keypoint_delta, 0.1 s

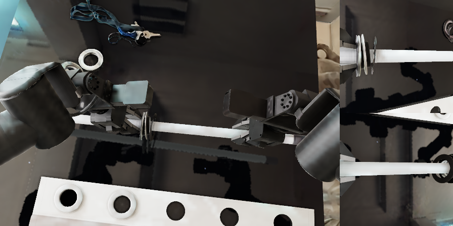R 189 753 230, -35 93 6, 13 -2 99, 22. L -52 773 257, 48 87 -6, -12 1 -99, 22. Camera 857, 4 94 35, 100 -4 0

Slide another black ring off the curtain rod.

R488538469489493521483495477 L487518465492505522486506479
